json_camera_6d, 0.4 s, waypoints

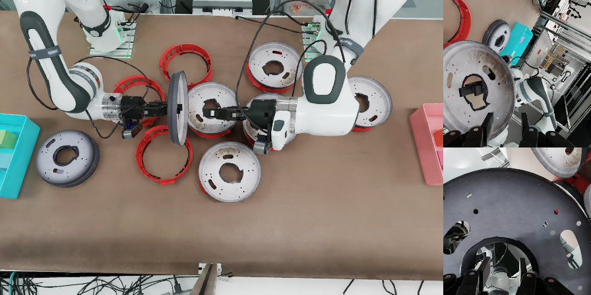R -142 -125 858, 100 3 -1, 2 -34 94, 40. L -30 -95 713, -94 -8 32, -33 18 -93, 39. Camera 1056, 0 -33 -95
{"right": {"position": [-0.142, -0.125, 0.858], "rotation": [-0.021, 0.939, 0.344, 0.016, -0.344, 0.939], "gripper": 0.040}, "left": {"position": [-0.030, -0.095, 0.713], "rotation": [-0.015, 0.979, 0.201, -0.330, 0.185, -0.926], "gripper": 0.039}}

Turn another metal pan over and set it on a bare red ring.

{"right": {"position": [-0.140, -0.126, 0.861], "rotation": [-0.012, 0.932, 0.361, 0.012, -0.361, 0.932], "gripper": 0.080}, "left": {"position": [-0.031, -0.095, 0.714], "rotation": [-0.022, 0.981, 0.191, -0.325, 0.174, -0.930], "gripper": 0.038}}
